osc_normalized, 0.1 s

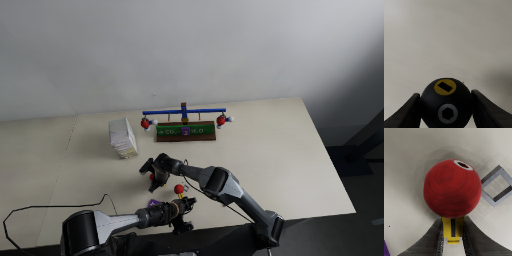R 267 121 21, 1 16 -99, 80 -59 -9, 19. L 136 20 60, 31 -28 -91, -19 92 -35, 49. Camera -87 -25 983, 56 -3 -83, -9 -100 -3

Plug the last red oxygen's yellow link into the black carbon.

[0.049, -0.015, 0.040, 0.022, -0.040, -0.038, 1.00, 0.000, 0.000, 0.000, 0.000, 0.000, 0.000, 0.87]
